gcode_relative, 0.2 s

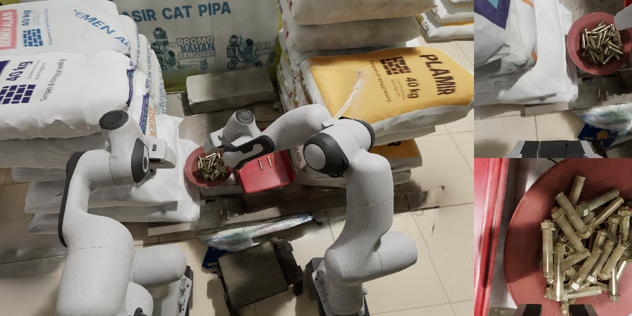R 529 92 199, 10 34 -94, -36 89 28, 18. L 302 322 473, 5 0 -100, -3 -100 0, 17. Camera -152 43 1302, 50 -1 -87, -5 -100 -2

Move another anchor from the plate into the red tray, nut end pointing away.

T1 G91 G1 X-0.1 Y0.1 Z0.4 A0.0 B0.0 C0.0 S18.9
T2 G91 G1 X0.0 Y0.0 Z0.0 A0.0 B0.0 C0.0 S18.0
